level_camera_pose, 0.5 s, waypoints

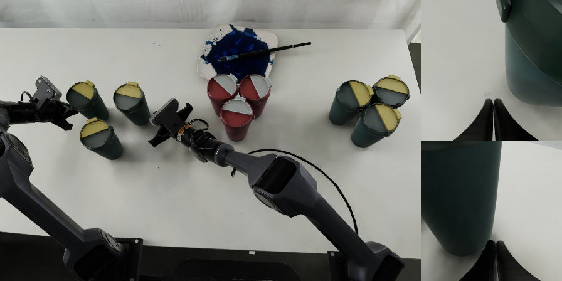R -231 808 429, -69 34 64, 68 0 73, 0. L -495 797 455, 45 77 45, 71 0 -70, 0. Camera 843, -8 92 39, 100 8 0
R442702357431534564568500573000 L376699364545577545571500430000

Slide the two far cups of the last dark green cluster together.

R437702358431535564568500573000 L382700363545577545571499430000
